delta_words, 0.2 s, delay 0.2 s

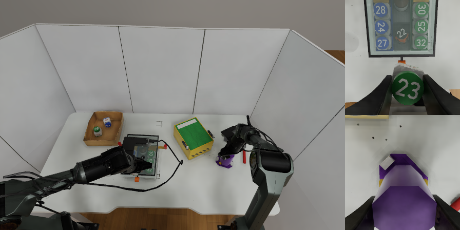R 301 835 457, -4 100 6, 88 1 47, 57. L -142 679 320, 2 93 37, 100 1 -6, 33. Camera 923, 1 76 65, 100 -2 0

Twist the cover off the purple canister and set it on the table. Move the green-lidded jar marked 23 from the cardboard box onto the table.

R right 11 up 32 near 18 tipaway 1 close 41 L right 53 down 43 near 17 cw 5 close 33
